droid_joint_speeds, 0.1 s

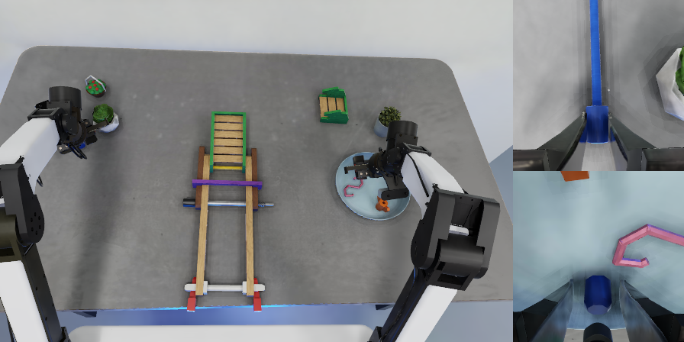R joints -9 116 80 -28 -8 163, 474 -357 18, 40 7 -91, -17 98 0, 35. L joints 6 127 97 -32 -11 -22, 522 393 26, 39 25 -89, 52 -85 -1, 17. Camera 3 -1 842, 48 -7 -88, -1 -100 8

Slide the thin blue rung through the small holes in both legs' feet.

[0.00, 0.00, 0.00, 0.00, 0.00, 0.00, 0.59, 0.00, -0.09, 0.18, -0.25, 0.00, 0.00, 1.00]
